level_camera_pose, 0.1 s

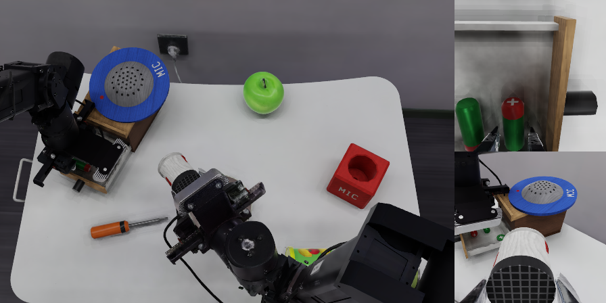R -43 718 283, -56 26 79, 79 -10 60, 48. L -263 836 382, -2 100 -4, -41 -4 -91, 19. Camera 865, 2 90 43, 100 -2 0
R489679321444526579579490560048 L434709346498600496459496409019

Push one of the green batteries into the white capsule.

R489679321444526578579490560038 L434709346498600496459496409003
